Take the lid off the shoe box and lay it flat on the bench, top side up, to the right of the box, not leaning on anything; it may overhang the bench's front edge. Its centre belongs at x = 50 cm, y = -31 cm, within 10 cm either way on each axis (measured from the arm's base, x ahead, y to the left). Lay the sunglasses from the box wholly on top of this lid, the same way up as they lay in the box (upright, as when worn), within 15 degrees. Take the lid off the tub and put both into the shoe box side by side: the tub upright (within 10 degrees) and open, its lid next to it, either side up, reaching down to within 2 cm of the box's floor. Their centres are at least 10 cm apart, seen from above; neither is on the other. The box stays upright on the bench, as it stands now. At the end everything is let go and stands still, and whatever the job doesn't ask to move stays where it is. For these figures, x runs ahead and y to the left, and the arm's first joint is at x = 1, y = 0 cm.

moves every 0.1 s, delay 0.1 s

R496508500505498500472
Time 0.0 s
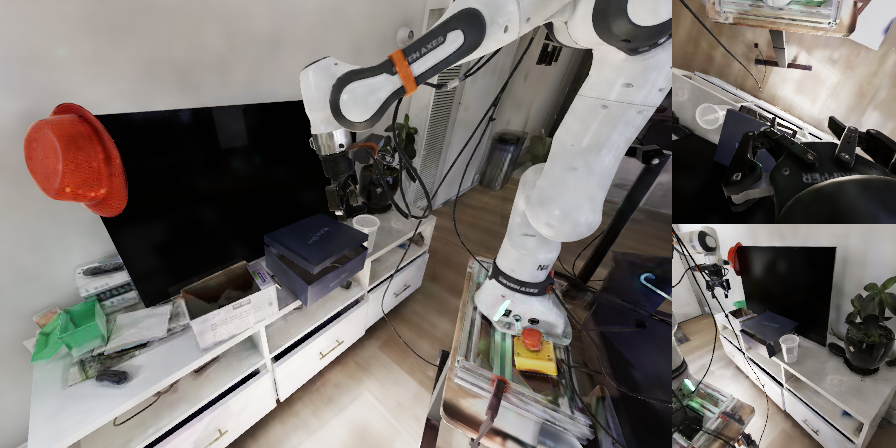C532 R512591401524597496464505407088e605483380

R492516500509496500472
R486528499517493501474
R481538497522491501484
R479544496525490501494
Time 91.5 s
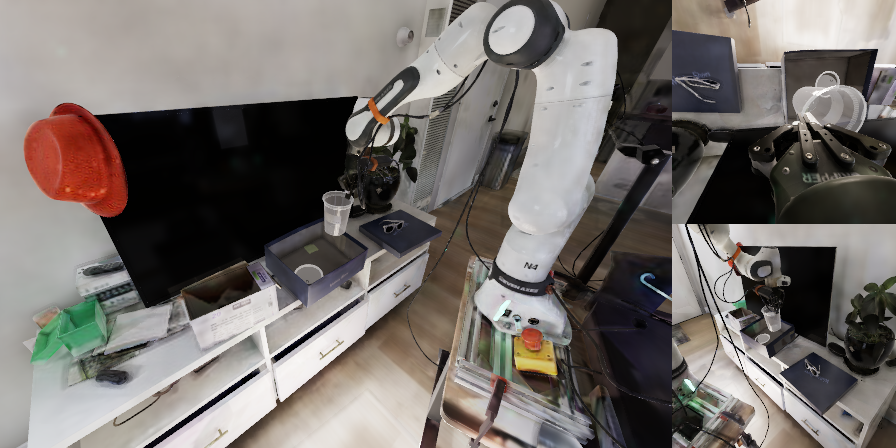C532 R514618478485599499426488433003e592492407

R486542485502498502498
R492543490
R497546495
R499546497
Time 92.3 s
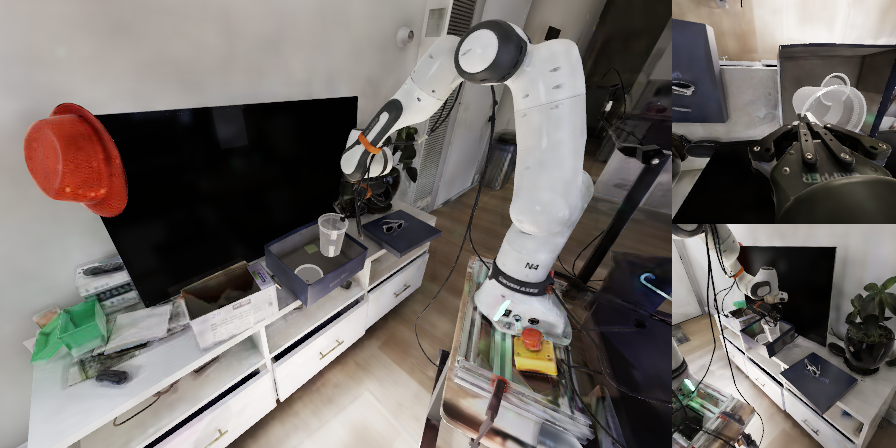C532 R511642474485599499427489433003e583500415

R497520499
R497518499
R496516500
R496513500500498502498
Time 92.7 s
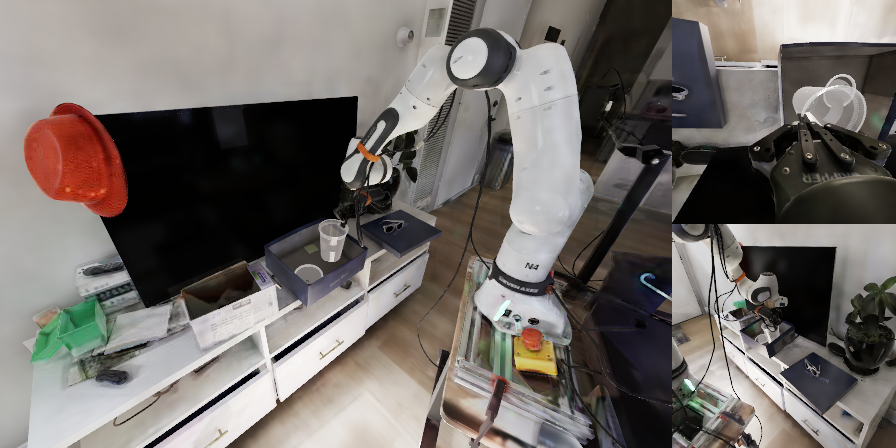C532 R511648474485599500427489433003e581503417

R496511501500498502498
R496510501501498502498
R496509501501498503498
R496509501501498503498
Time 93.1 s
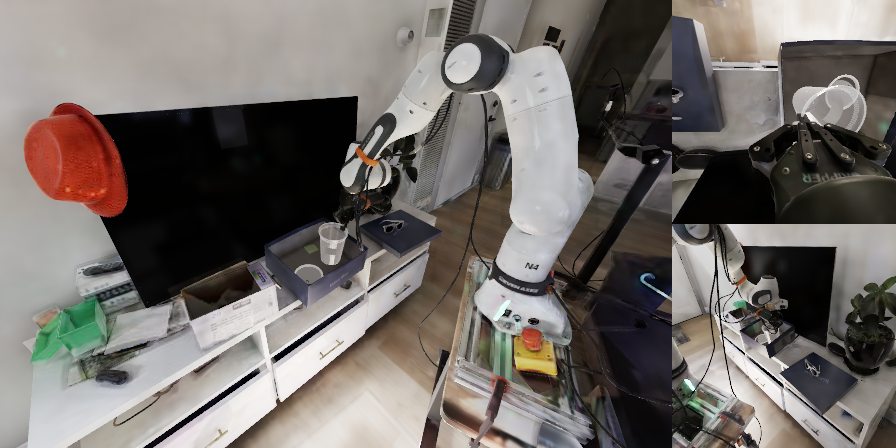C532 R511651474485599500427489433003e580505419

R497508501500498502498
R497505501500498502498
R497502501500498502498
R497500501501498502498
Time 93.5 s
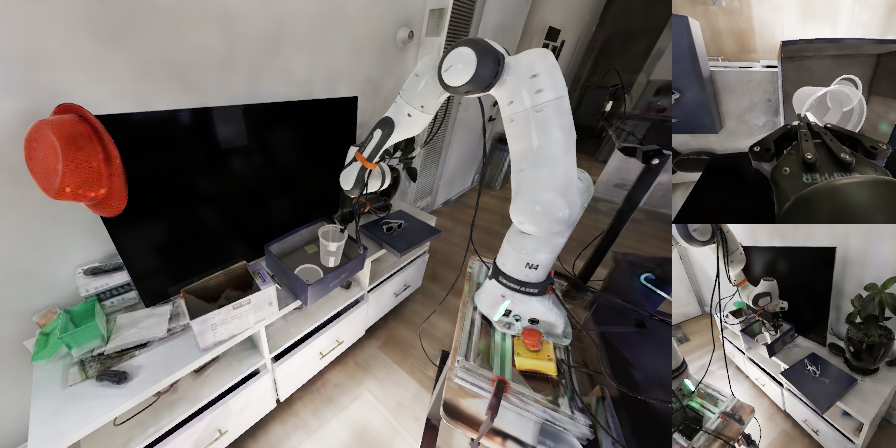C532 R511653474485599499427489433003e579506420

R498499501501498502498
R498499501501498502498
R498499501501498502498
hold
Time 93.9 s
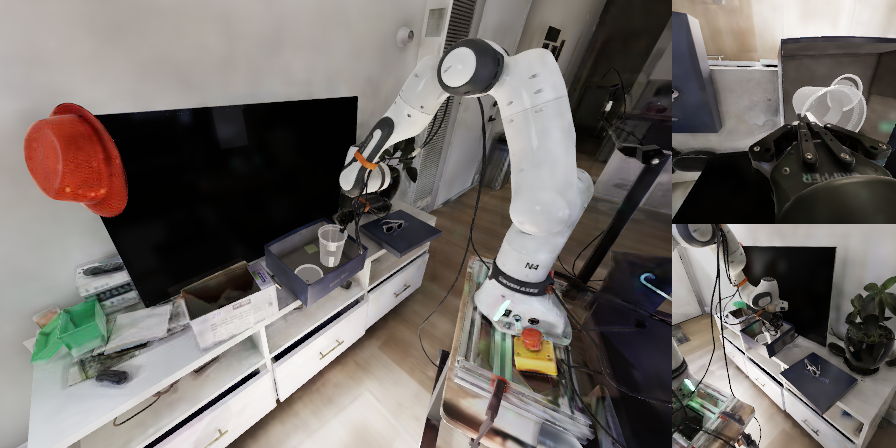C532 R510653474485599500427489432003e579506420

hold
hold
R502500499
R502500499
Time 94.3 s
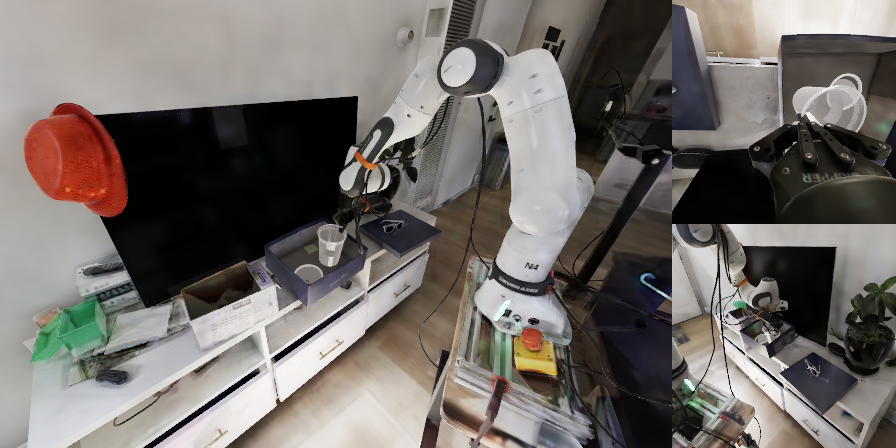C532 R510653475484599500428488431003e579506420

R502500498
R501500498
R501499498
R501499498
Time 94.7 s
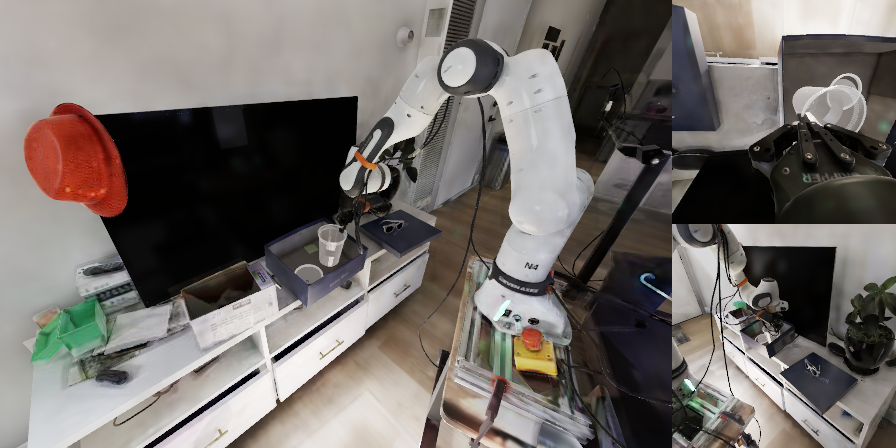C532 R510653474484599500428488432003e579506420

hold
hold
hold
hold
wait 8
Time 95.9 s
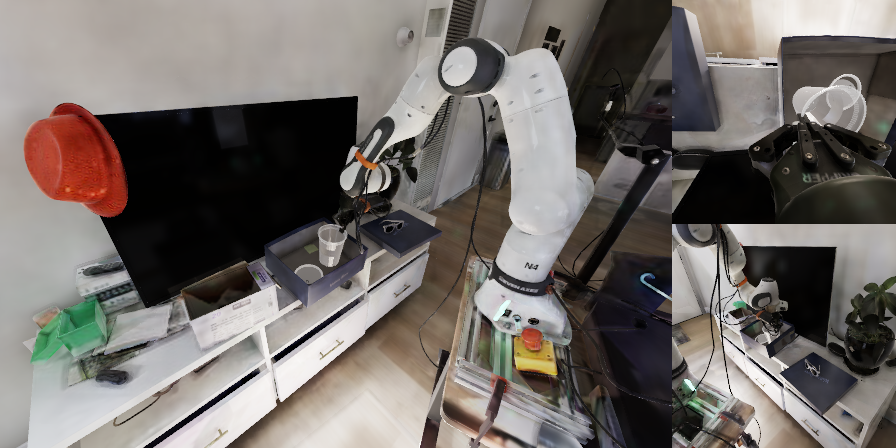C532 R510653474483599500428488432003e579506420

hold
hold
R500500500500500500526
R499500500500500500526
R499500500500500500524
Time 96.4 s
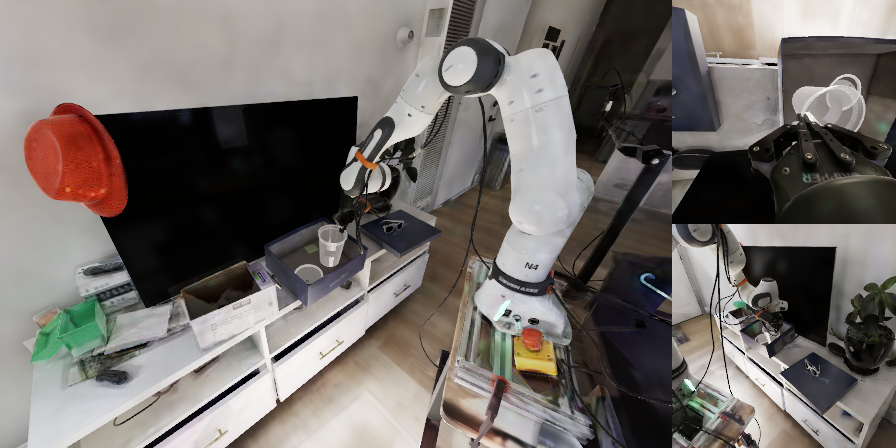C532 R510653474483599500428488432013e579506420

R500500500500500500515
R500501500499500500506
hold
hold
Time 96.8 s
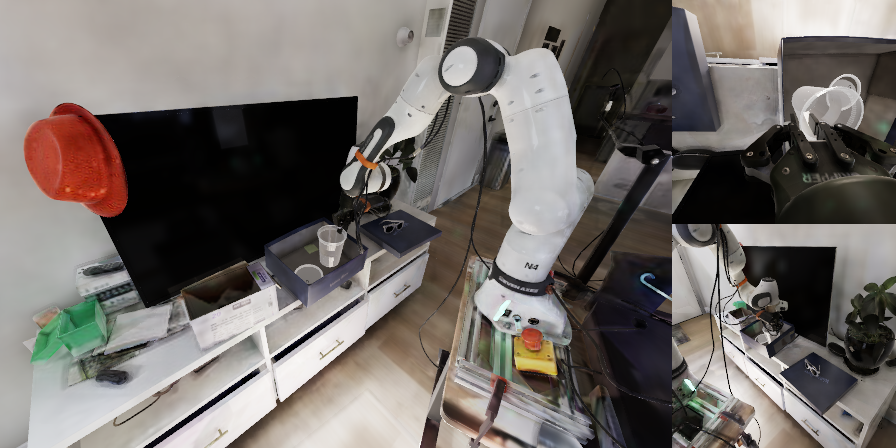C532 R510653474483599500428488432028e579506420

hold
hold
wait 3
R502491501
R504482501
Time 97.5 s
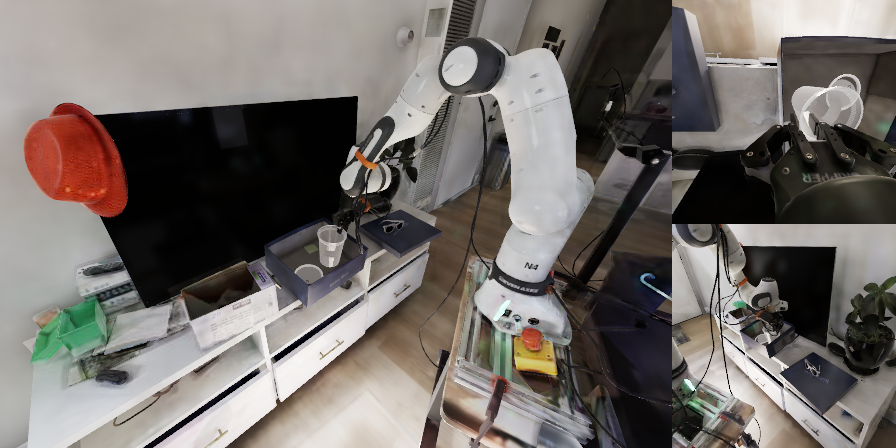C532 R510653474483599500428488432029e580505420

R511472505500502500500
R519465509500505499500
R531471515500509499540
R540479519499513498540
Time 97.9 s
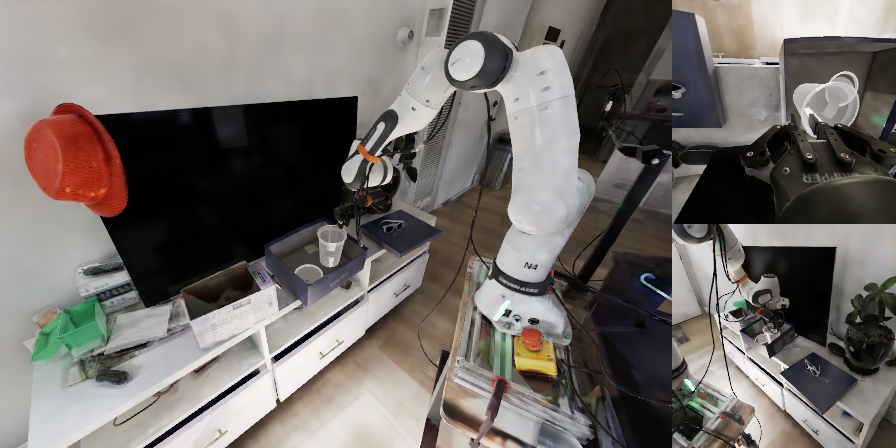C532 R513645477483598500426487434031e583502419

R540488518499514498540
R540497519499516498540
R539503520499519497539
R536505519499519497530
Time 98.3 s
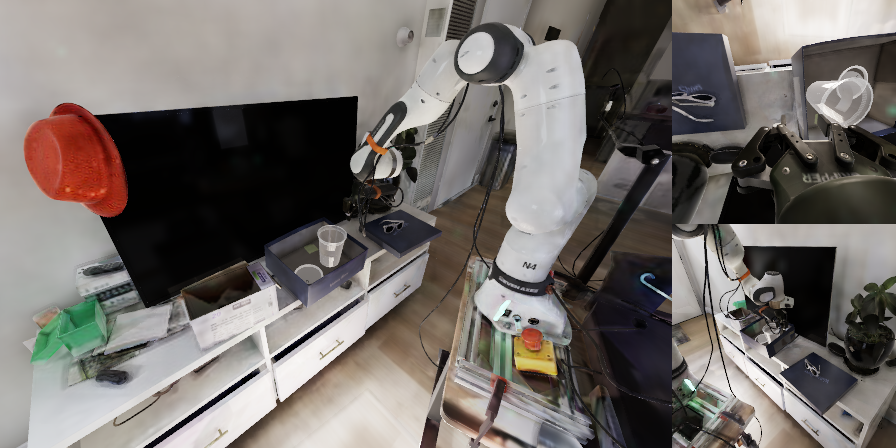C532 R525643484484599501418488444067e587500418

R537506521500520498521
R537507523500521498512
R534508523500520498500
R535509525500521498500
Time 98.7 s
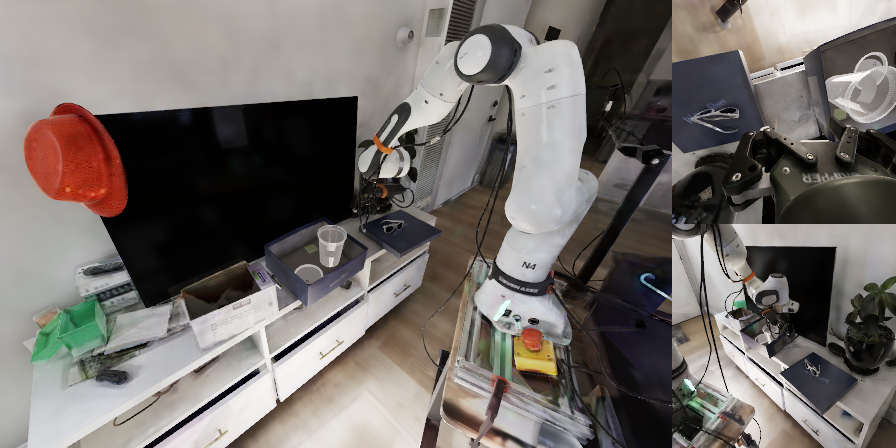C532 R536645491487599503409489460088e589500419

R535511527500522498500
R533512526501521498500
R534513528501521498500
R534513530501521498500
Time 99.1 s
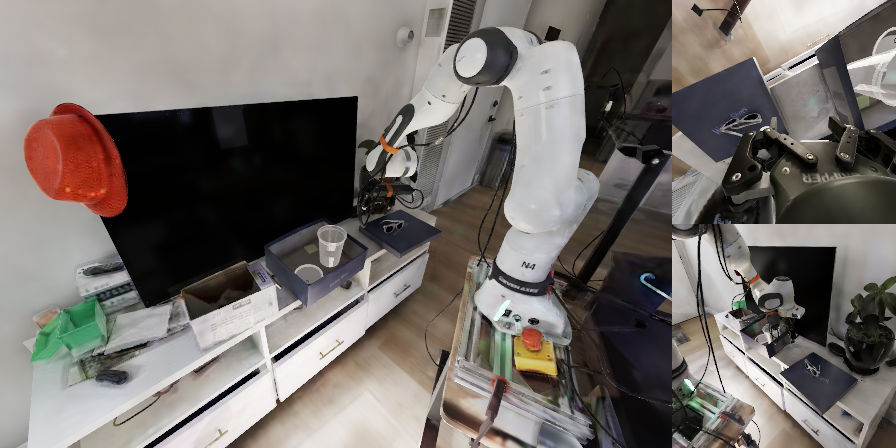C532 R548647497489599504403490478088e590501422

R530513531501520498500
R531513534502521498500
R532514535502522498500
R530514534502520498500
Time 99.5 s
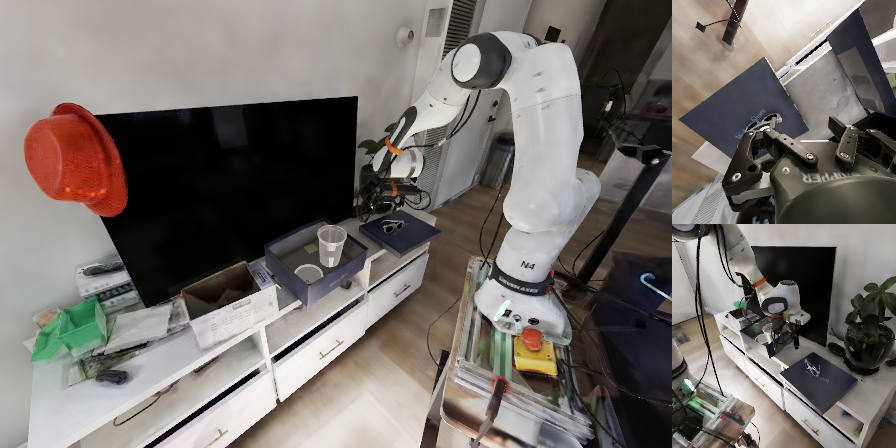C532 R558650503491599505400491496088e591502425

R532514535501521498500
R533514536501522498500
R528513532501519498500
R529513532501519497500
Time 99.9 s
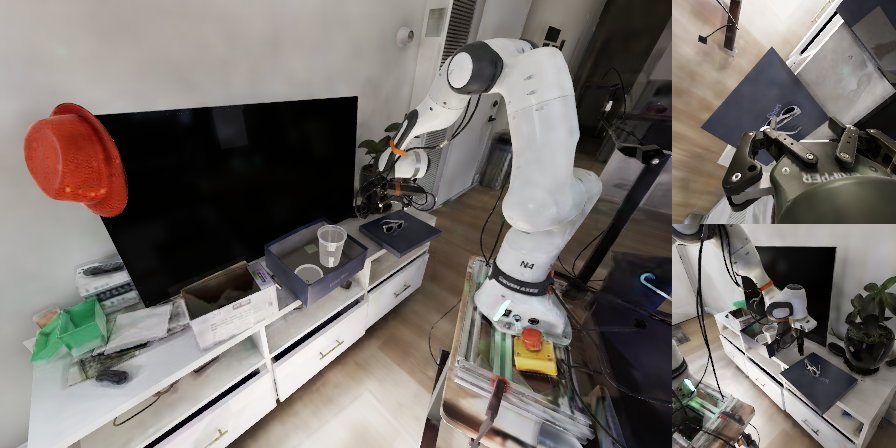C532 R569652511493600506401492515088e592505428

R531513532500520497500
R530513531500519497500
R532513533499520497500
R534513534499521497500
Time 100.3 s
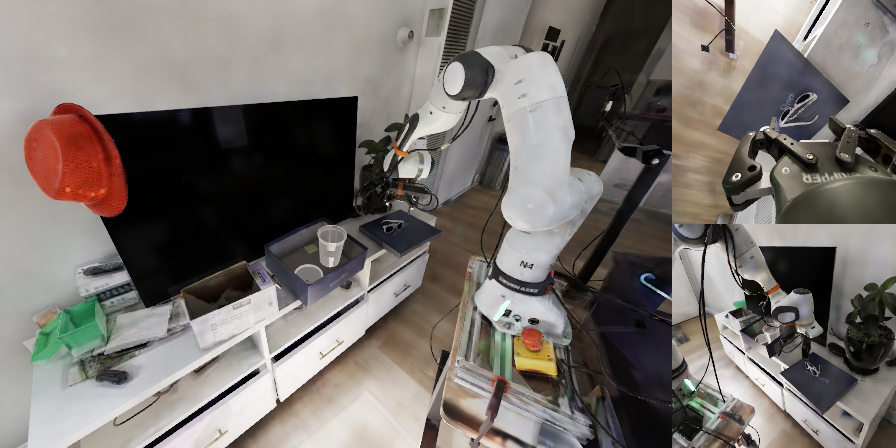C532 R578655518496600507405494531088e592509432

R532513533500520497500
R534513534500521497500
R535514534500521497500
R533513532499520497500
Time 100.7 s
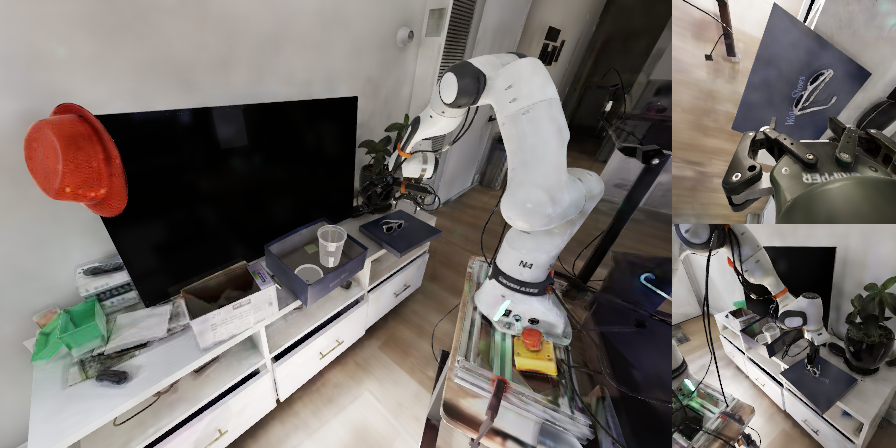C532 R589658526499600507413496548088e593513437

R534514534499521497500
R535514535499521497500
R533513534500520497500
R535514535500519497500
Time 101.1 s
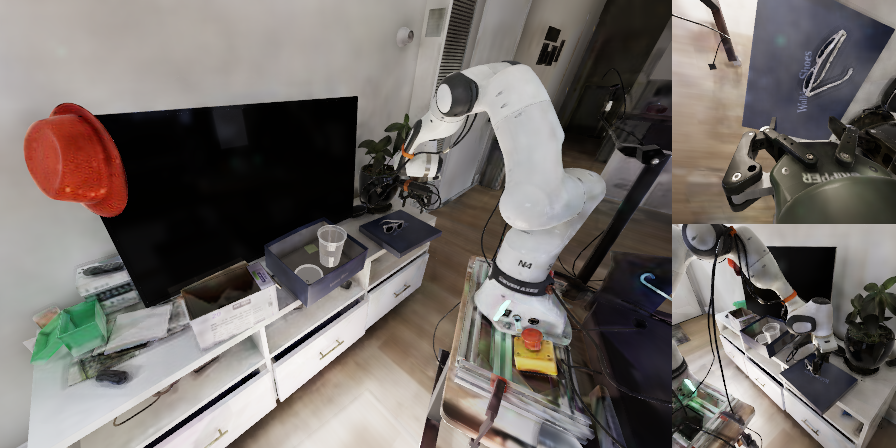C532 R600660533501600506423497564088e594519441

R536516535500519497500
R534515534500517497500
R535518535500514497500
R535521536500512497500
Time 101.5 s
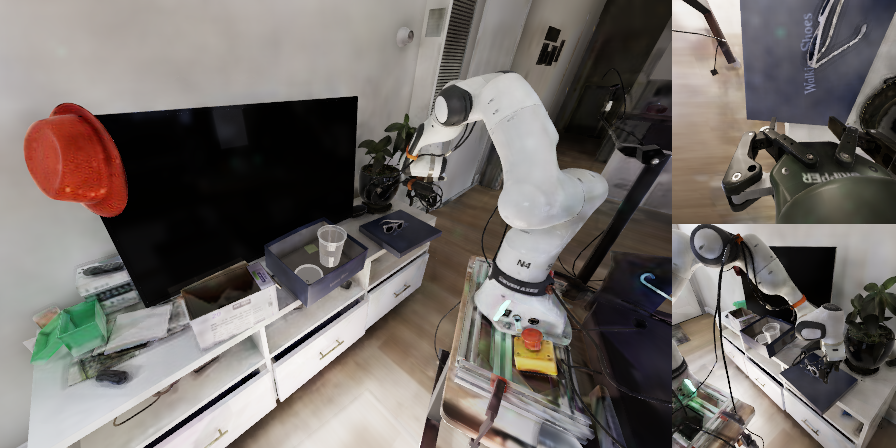C532 R610664540503600505434498575088e597526446

R534522536500510497500
R533528535500507498500
R530532533500505498500
R522529528500503498500
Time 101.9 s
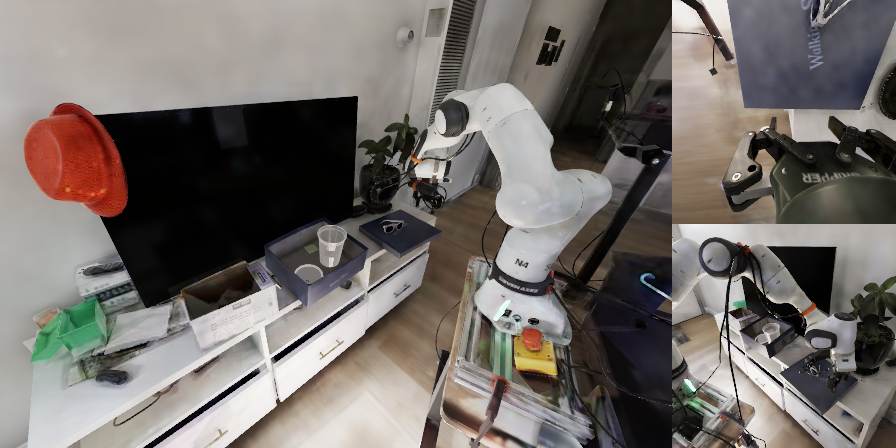C532 R621670547504600504439499579088e600534451

R513532522
R504531517
R500529514
R498526512
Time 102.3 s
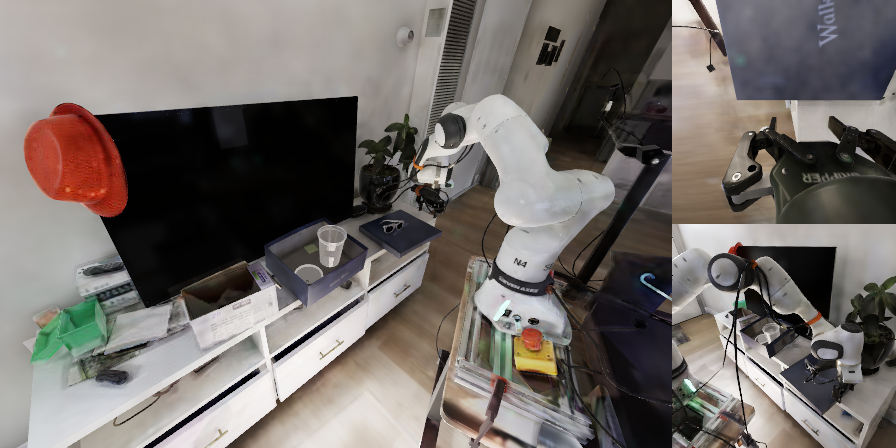C532 R624678550505600503439500580088e603542455

R498522511
R499518511
R499515511
R500513511
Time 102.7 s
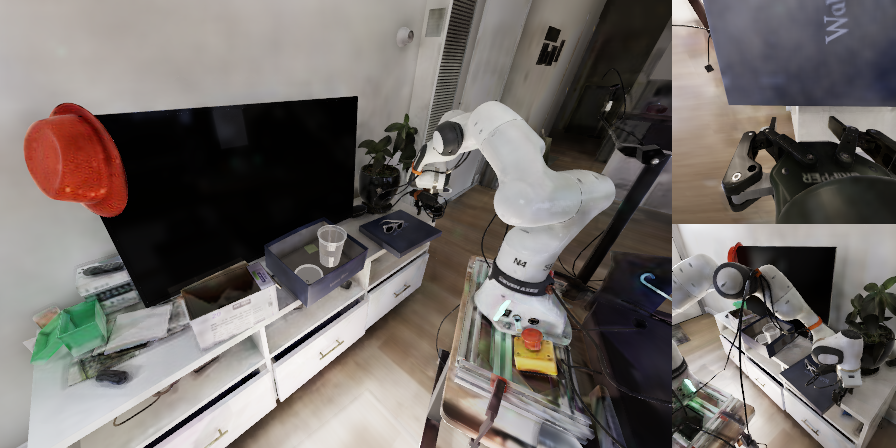C532 R624684550505600503439501579088e603547456

R500512510502502499500
R500512510502502499500
R499511509502502499500
R499509510502502499500
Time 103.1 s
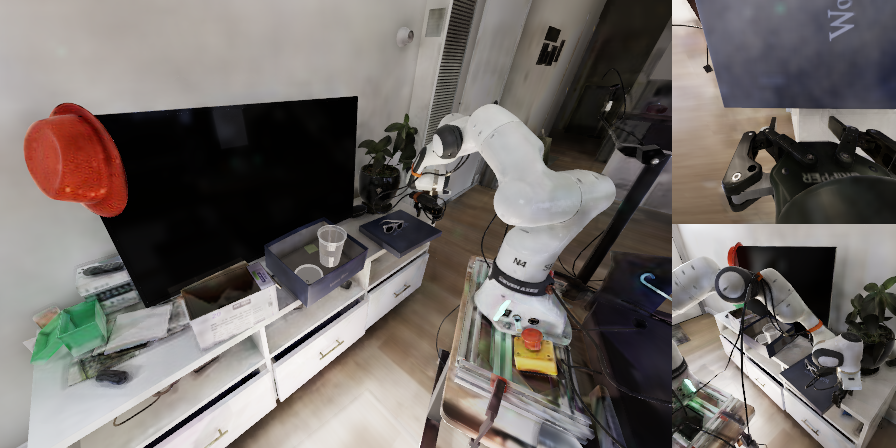C532 R624686550504600502439501579088e604550456

R500506510502502498500
R500504510503502498500
R500503510502502498500
R500503509502502498500
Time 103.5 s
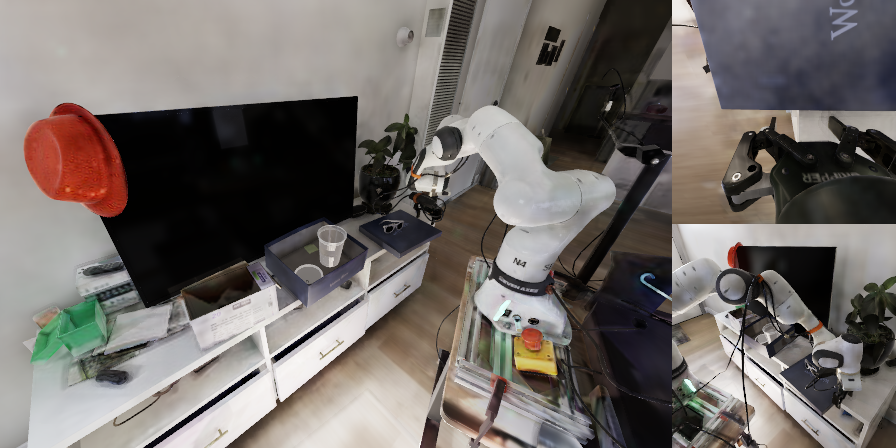C532 R624687550504600502439501579088e604551457

R500503509502502498500
R501503508502502498500
R502503506
R503502504
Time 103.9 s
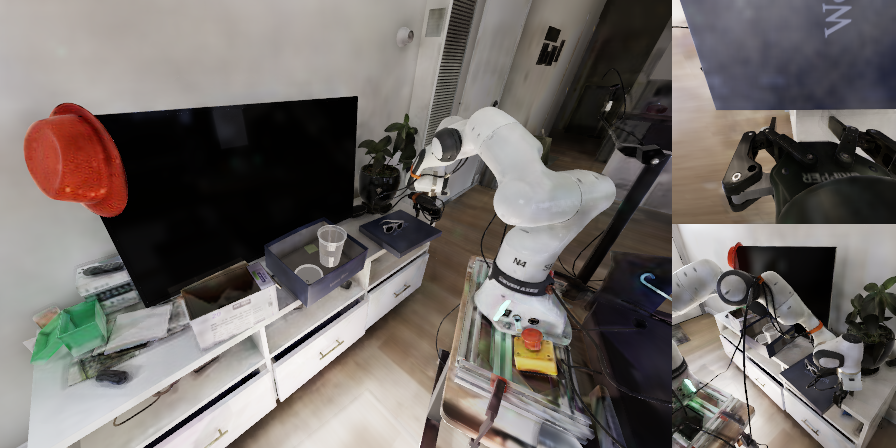C532 R623688552505600504441500581088e604552457

R503500502
R503499500
R503498500
R502498499
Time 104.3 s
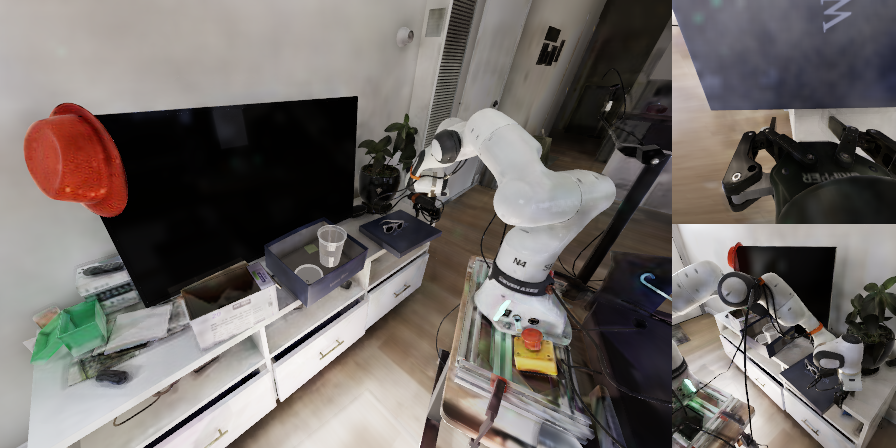C532 R624688553505600505441500581088e604553457

R501498499
R500499498
R499499498
R499499498
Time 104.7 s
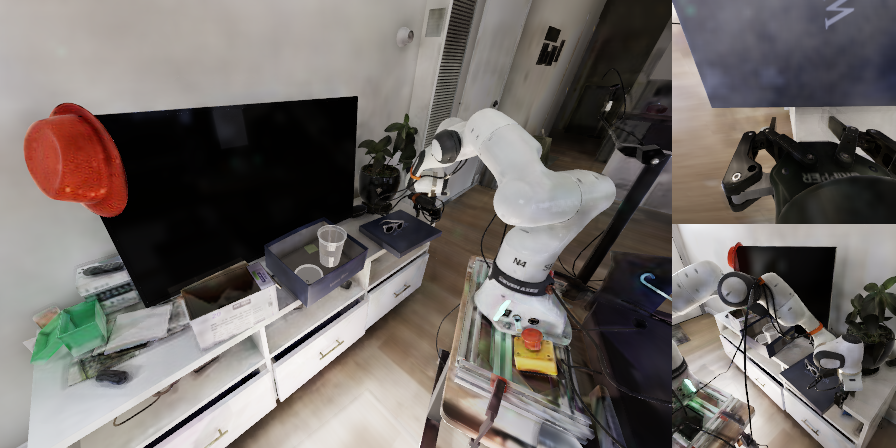C532 R624688553506600505441500580088e604553457

R499499498
R499499498
hold
R500499498
R501499498
R501500498
R500500498
R500500498
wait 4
R493498498
R488498497
R481498493
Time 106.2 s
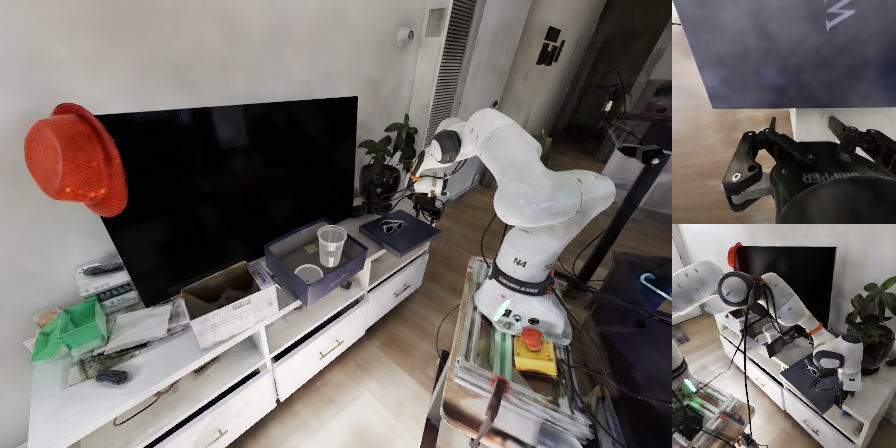C532 R623688553506600504441500580088e602553456

R476499490
R472499484
R471498480
R467498474501500500500
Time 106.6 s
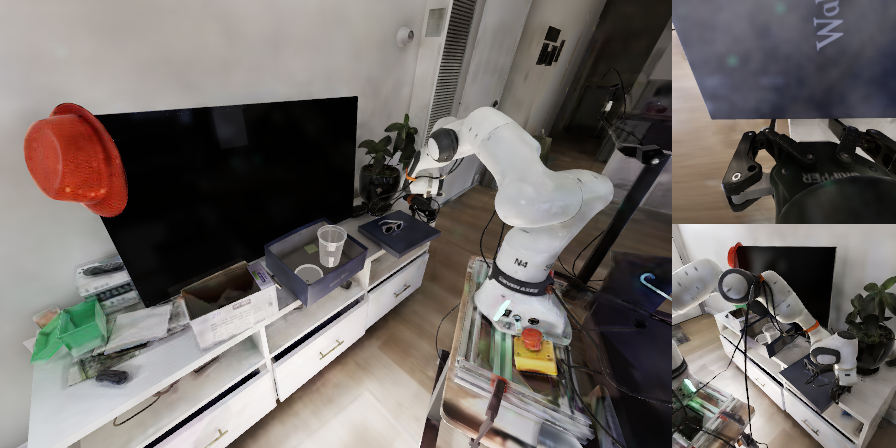C532 R616688550507600505440501580088e598550455

R464498471502501499500
R463497470
R463497470
R473495476
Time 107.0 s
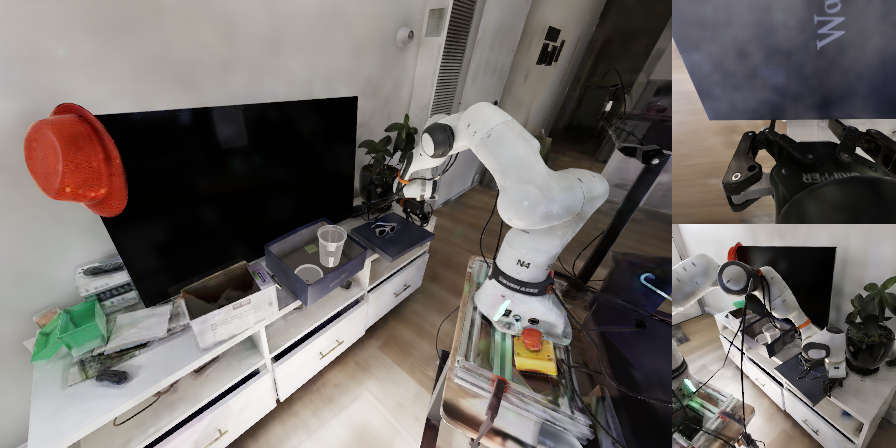C532 R605689543509599506440500580088e592546452

R482493482
R497486492
R507480499
R514465498
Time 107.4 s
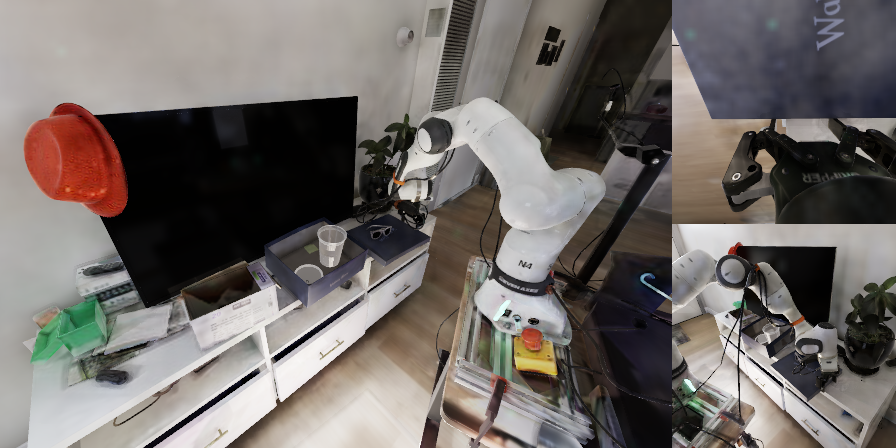C532 R602687539510599506440501580088e589541450

R516454494
R515442487
R514433481
R513429477498498501500
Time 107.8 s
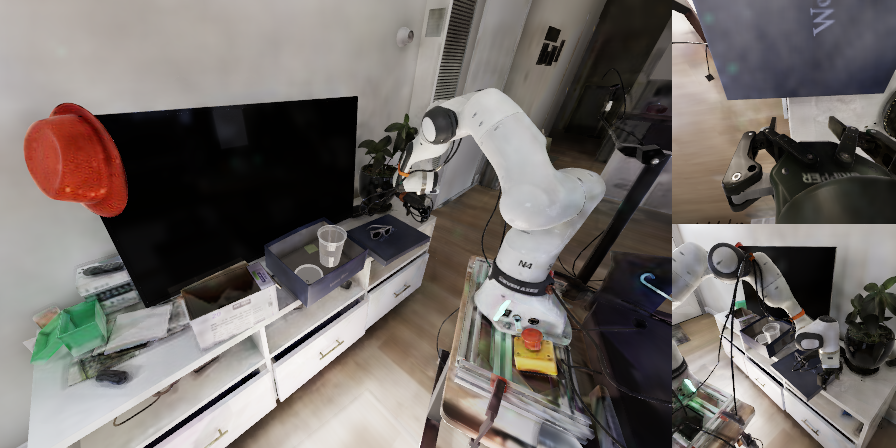C532 R607673540510599509443498582088e590532447

R512429473497497501500
R507449476496497501500
R503470480496497502500
R500488486497497502500
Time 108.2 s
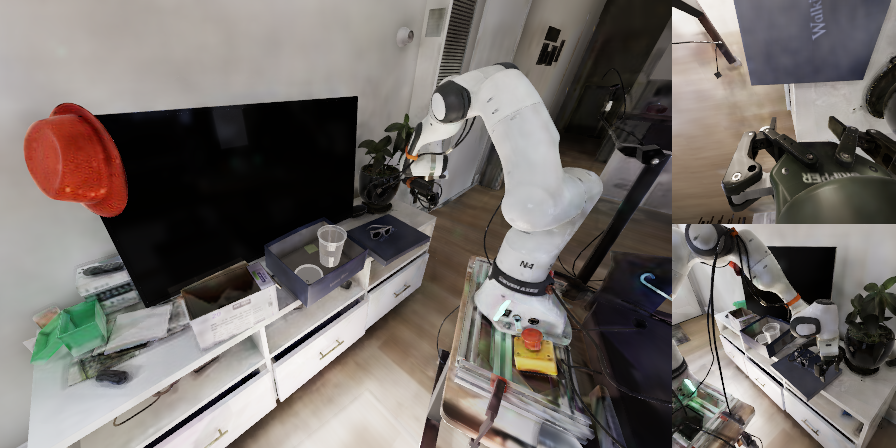C532 R610656535509599509443498582088e591519440

R500498491497497501500
R500502495497497500500
R499501498498497500500
R499500500498497500500
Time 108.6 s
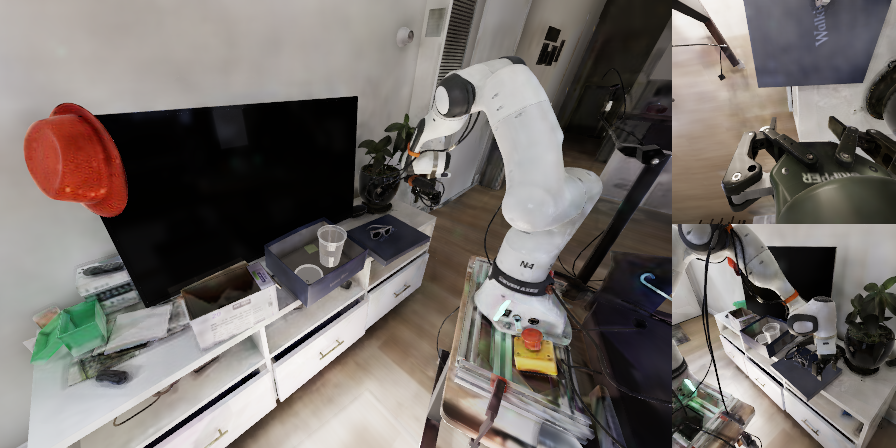C532 R611655533509599507442499581088e592516439

hold
R500499502
R500498504
R500498504
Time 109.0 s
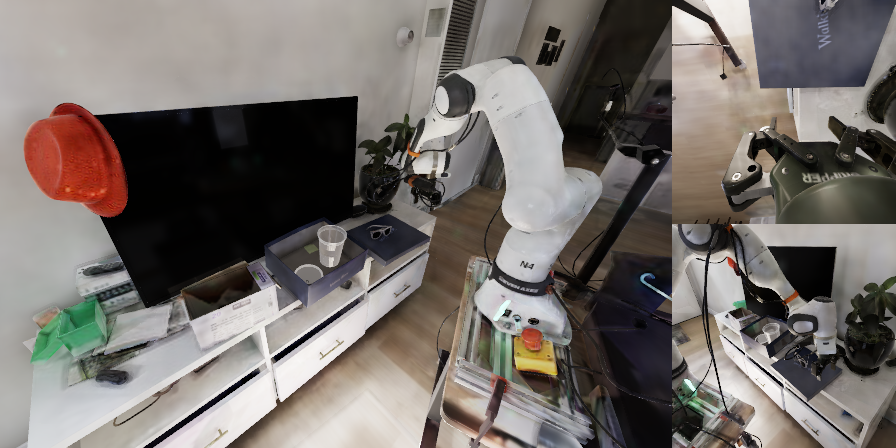C532 R610655532509599506440500580088e592516439

R500499503
R500500502
hold
hold
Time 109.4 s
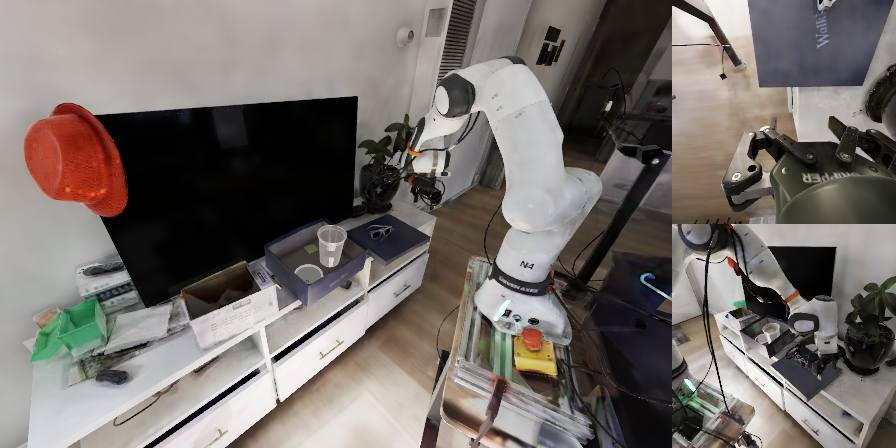C532 R610655533509599506440500580088e592516439

hold
hold
hold
hold
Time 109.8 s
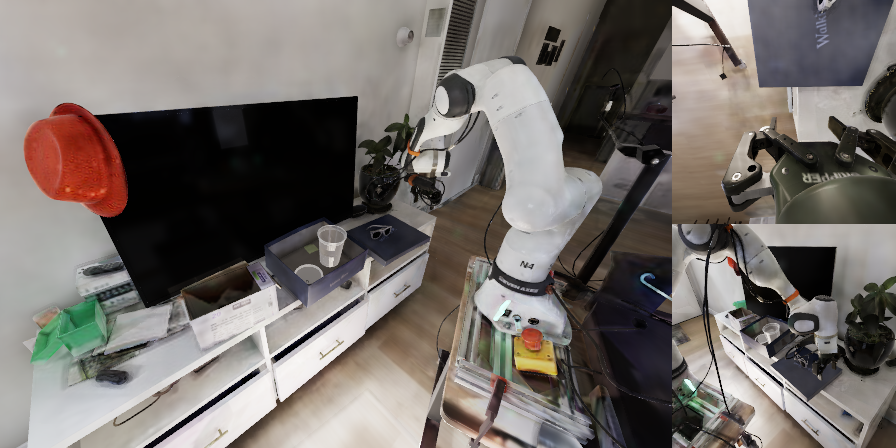C532 R610655533509599506440500580088e592516439

hold
hold
hold
hold
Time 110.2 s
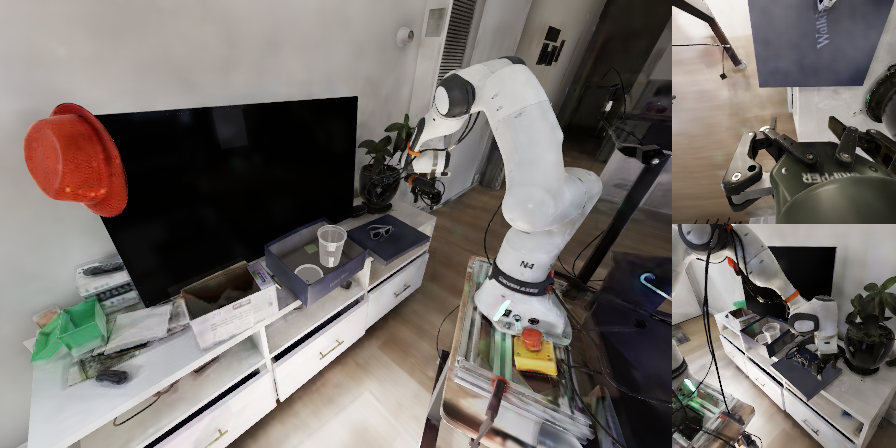C532 R610655533509599506440500580088e592516439

hold
hold
hold
hold
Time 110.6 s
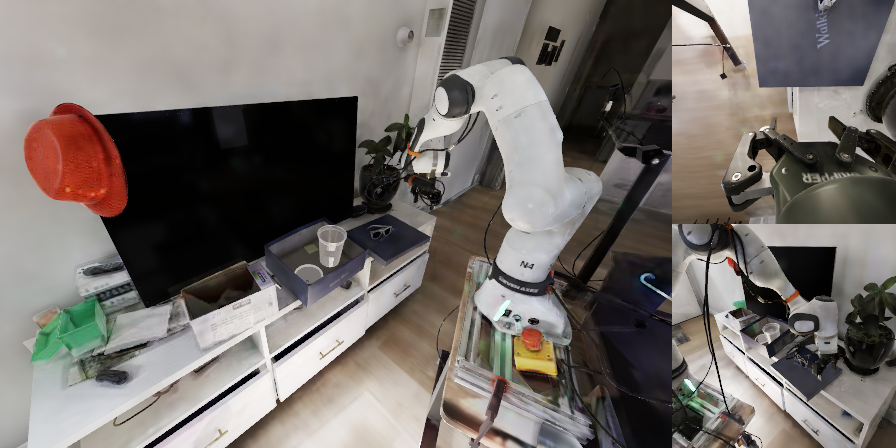C532 R610655533509599506440500580088e592516439

done
